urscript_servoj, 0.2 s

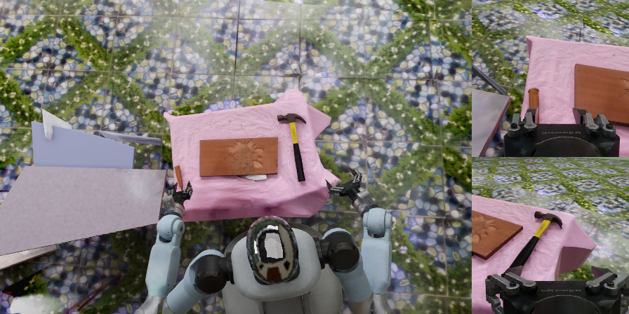R joints -110 76 71 136 18 -32 -40, 305 -315 148, 78 25 -57, 31 -95 0, 104. L joints 100 -41 -52 -131 -70 40 -22, 392 334 109, 71 -10 -70, -4 -99 10, 55. Camera -10 -4 1853, 26 5 -96, -16 -98 -10
servoj([-1.9249, 1.3323, 1.2398, 2.3801, 0.3090, -0.5572, -0.6900]) # right
rq_move(0) # right
servoj([1.7463, -0.7137, -0.9023, -2.2812, -1.2169, 0.6968, -0.3755]) # left
rq_move(119) # left

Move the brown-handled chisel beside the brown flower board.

servoj([1.3005, -0.4619, -0.4762, -2.1090, -1.6345, 0.6858, -0.8235]) # left
